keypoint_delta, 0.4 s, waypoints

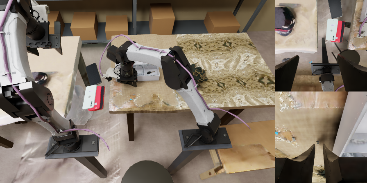R -9 753 546, 0 100 0, -6 0 100, 17. L -339 473 498, -5 88 47, 100 1 8, 87. Camera 777, 1 83 55, 100 -1 0

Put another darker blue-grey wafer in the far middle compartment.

R504514498502499497502500497 L500500500504500500495499500
